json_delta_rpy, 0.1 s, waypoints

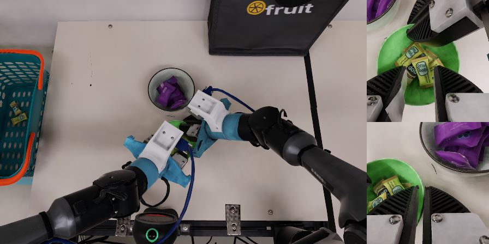R 286 -27 194, 22 64 -74, 85 -49 -17, 6. L 222 8 214, 47 -31 -83, -56 -83 0, 31. Camera 109 -25 847, 27 1 -96, 0 -100 -1

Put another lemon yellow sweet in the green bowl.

{"right": {"position": {"x": 0.7, "y": 0.1, "z": 0.0}, "rotation": {"roll": 0.1, "pitch": 0.5, "yaw": 0.1}, "grip": 0.00}, "left": {"position": {"x": 6.5, "y": 11.0, "z": 22.4}, "rotation": {"roll": 5.0, "pitch": -3.0, "yaw": -7.0}, "grip": 0.33}}
